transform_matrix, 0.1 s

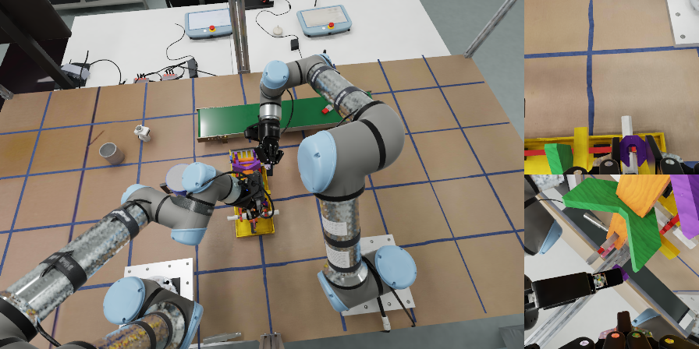R 337 -61 220, -95 11 -30, 14 -70 -70, 0. L 244 -29 186, 2 -52 -85, -100 0 -2, 25. Camera -36 -11 1019, 42 -3 -91, -11 -99 -2
right matrix: 0.282 0.139 -0.949 0.337 0.706 -0.700 0.107 -0.061 -0.650 -0.700 -0.296 0.220; gripper: 0.000
left matrix: -0.012 -1.000 0.020 0.244 -0.851 0.000 -0.525 -0.029 0.525 -0.023 -0.851 0.186; gripper: 0.025

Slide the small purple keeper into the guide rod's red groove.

right matrix: 0.281 0.138 -0.950 0.337 0.705 -0.701 0.107 -0.061 -0.651 -0.700 -0.294 0.220
left matrix: -0.009 -1.000 0.018 0.242 -0.853 -0.002 -0.522 -0.028 0.522 -0.021 -0.853 0.182; gripper: 0.000
